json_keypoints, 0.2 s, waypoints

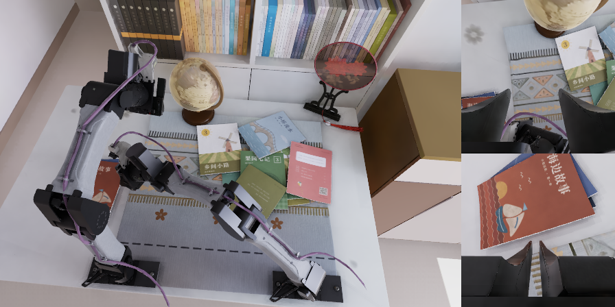R 276 341 71, 12 86 -49, 91 -30 -29, 10. L 429 226 301, 69 -9 -72, -13 -99 1, 69. Camera -100 -35 966, 50 2 -87, 7 -100 2
{"right": {"points": [261.6, 237.0, 130.2, 263.0, 345.0, 75.7, 289.8, 336.2, 67.0]}, "left": {"points": [346.1, 237.4, 387.3, 423.4, 182.2, 301.6, 434.6, 270.5, 301.0]}}

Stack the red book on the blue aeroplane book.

{"right": {"points": [273.4, 233.0, 140.4, 269.1, 343.4, 91.6, 295.6, 339.8, 88.6]}, "left": {"points": [345.9, 237.6, 387.4, 423.2, 181.8, 301.8, 434.4, 271.0, 301.1]}}
